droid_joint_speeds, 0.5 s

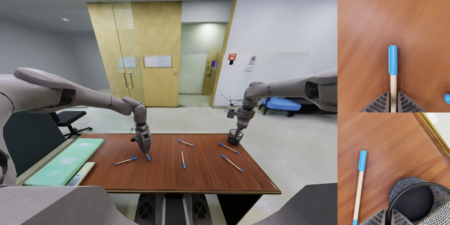R joints 19 -52 -126 -63 39 -43 60, 320 -476 90, 5 -4 -100, 76 -64 6, 4. L joints -16 42 127 -91 -1 -12 -59, 248 190 20, 0 0 -100, -51 86 0, 7. Base. Camera -241 26 590, 89 0 -46, -1 -100 -1

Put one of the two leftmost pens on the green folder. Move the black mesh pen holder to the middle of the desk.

[0.31, -0.07, -0.09, -0.43, -0.14, -0.03, 0.12, 1.00, -0.31, 0.29, 0.12, -0.27, -0.20, 0.26, -0.16, 0.97, 0.000, 0.000, 0.000]
